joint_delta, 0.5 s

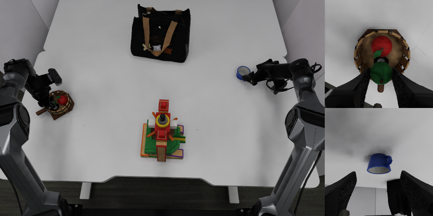R joints -22 140 -115 43 53 98, 568 -377 62, 50 40 -77, -63 78 -1, 83. L joints 19 123 -95 -1 63 72, 404 456 52, -2 2 -100, -79 -61 1, 41. Camera -3 -9 848, 44 1 -90, 3 -100 0

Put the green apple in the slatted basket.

R500500500500500500501 L498519512500472497498
